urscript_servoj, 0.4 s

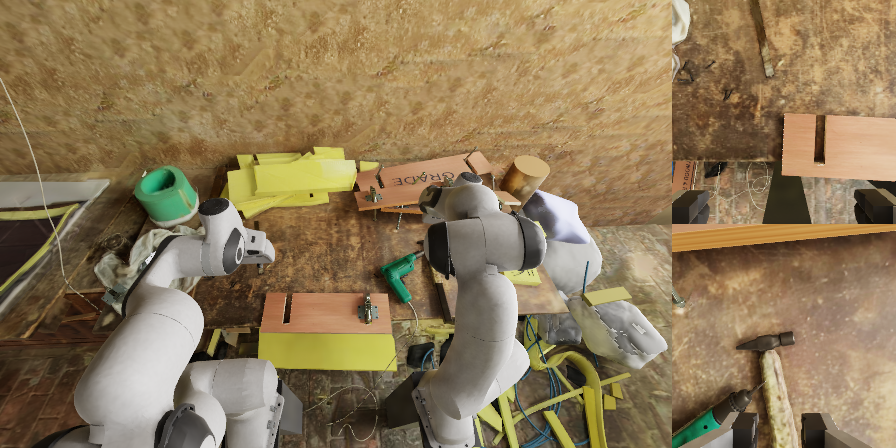R joints 26 24 -40 -121 25 136 28, 558 -429 171, -1 3 -100, -22 -97 -3, 23. L joints 1 -39 -1 -158 0 119 45, 332 308 328, 2 1 -100, 0 -100 -1, 78. Camera -117 35 1091, 62 -2 -79, -4 -100 -1
servoj([0.4546, 0.4130, -0.6958, -2.1095, 0.4315, 2.3757, 0.4855]) # right
rq_move(179) # right
servoj([0.0185, -0.6856, -0.0151, -2.7507, 0.0043, 2.0819, 0.7906]) # left
rq_move(0) # left

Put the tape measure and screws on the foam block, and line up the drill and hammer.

servoj([0.5171, 0.3978, -0.6271, -2.1008, 0.3446, 2.3989, 0.3259]) # right
